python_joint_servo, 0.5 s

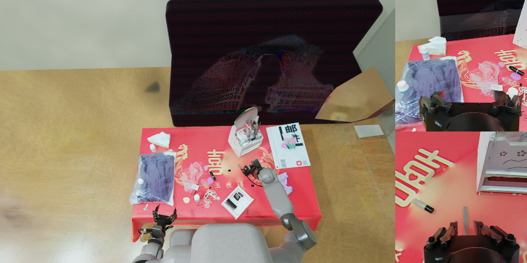R joints -38 57 -4 59 18 -31 -27, 576 -264 38, 45 29 -84, 53 -85 0, 29. L joints 113 -71 -27 -124 -12 14 -4, 306 212 199, 82 -12 -56, -16 -99 -2, 88. Camera 62 21 1518, 48 1 -88, -1 -100 -2
right.servo_j([-0.671, 0.989, -0.078, 1.035, 0.320, -0.537, -0.465])
right.gripper.move(0.029)
left.servo_j([1.964, -1.236, -0.476, -2.164, -0.206, 0.240, -0.071])
left.gripper.move(0.088)

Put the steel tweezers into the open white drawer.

right.servo_j([-0.631, 1.008, -0.134, 0.961, 0.350, -0.500, -0.448])
right.gripper.move(0.028)
